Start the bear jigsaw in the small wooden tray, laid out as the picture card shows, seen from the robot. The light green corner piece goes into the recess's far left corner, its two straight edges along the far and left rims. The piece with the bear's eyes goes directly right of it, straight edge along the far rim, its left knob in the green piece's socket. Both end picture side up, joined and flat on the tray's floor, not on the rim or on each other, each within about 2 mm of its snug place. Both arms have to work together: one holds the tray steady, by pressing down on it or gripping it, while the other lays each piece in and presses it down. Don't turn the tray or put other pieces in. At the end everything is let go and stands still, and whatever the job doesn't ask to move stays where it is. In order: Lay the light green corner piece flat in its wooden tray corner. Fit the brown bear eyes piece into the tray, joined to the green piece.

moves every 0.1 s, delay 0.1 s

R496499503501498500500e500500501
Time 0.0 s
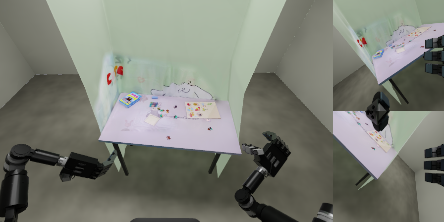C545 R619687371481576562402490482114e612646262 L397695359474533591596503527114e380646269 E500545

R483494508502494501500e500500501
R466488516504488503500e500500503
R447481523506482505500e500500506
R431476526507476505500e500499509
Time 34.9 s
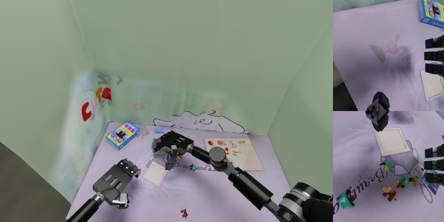C545 R501704354488590459517461409114e596644277 L454703312481597488487510599114e413628204 E500545

R497490509501500501500e473496491
R500494506501500500500e473495490
R502500500e474494489
R504506495498500500500e475493489
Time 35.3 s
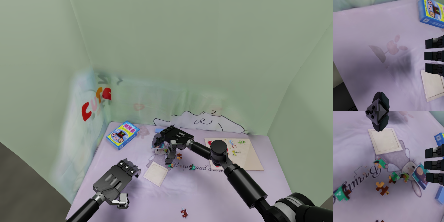C545 R501700359488592461517464408114e585642274 L454703312481597488487510599114e413628204 E500545

R504509489497500500500e477493489
R504512485496500500500e479493490
R503514482496499500500e482493492
R502513483496499501500e486494494
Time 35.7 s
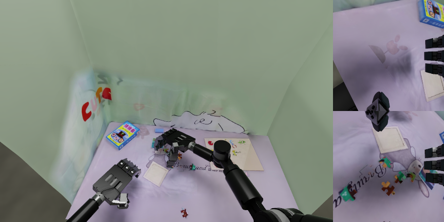C545 R504703356489590459516461410114e576639270 L454703312481597488487510599114e413628204 E500545

R500510484497499501500e490496495
R499507489e494498496
R499504493e498500498
R499502496
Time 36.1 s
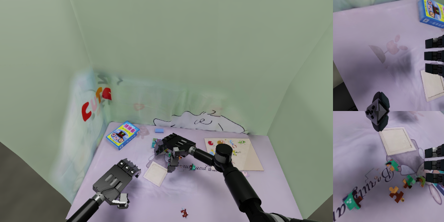C545 R504707351489589456517458411114e572638268 L454703312481597488487510599114e413628204 E500545

R499502497
R500501498
R500501498
R500502497
R499502497
R499502498
R499502498
R500501498
R500501497
R500502497
R500502498
R499502498
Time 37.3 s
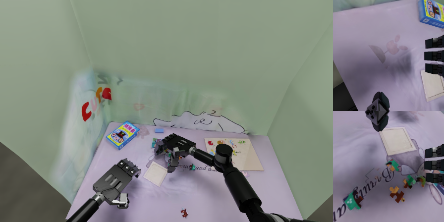C545 R504707351489589456517458411114e572638268 L454703312481597488487510599114e413628204 E500545

R499503497
R500504497
R500504497
R499504497
R500504497
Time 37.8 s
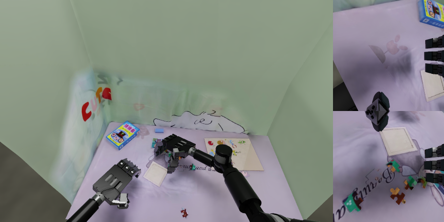C545 R504708350489589456518458411114e572638268 L454703312481597488487510599114e413628204 E500545

R500504497
R499504498
R499504497e506504501
R500503497e506504501
